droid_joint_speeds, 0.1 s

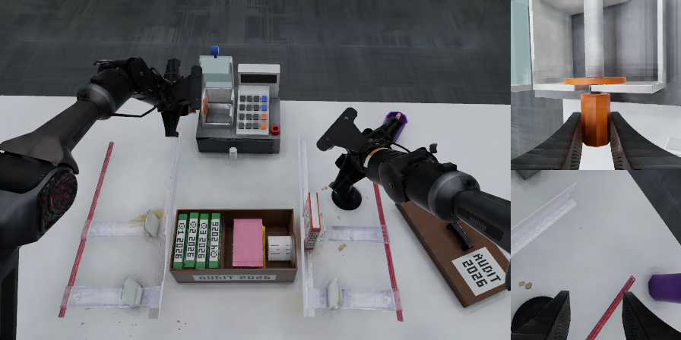R joints 10 97 -49 -11 7 -30, 411 -227 130, 63 3 -78, 60 -66 46, 36. L joints -13 135 -115 -20 42 91, 570 107 91, 48 -31 -82, -86 3 -51, 19. Camera 13 -38 692, 54 0 -84, 0 -100 0

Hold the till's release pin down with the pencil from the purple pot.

[-0.42, 0.20, 0.21, -0.49, -0.82, 0.57, 0.64, 0.00, 0.00, 0.00, 0.00, 0.00, 0.00, 0.95]
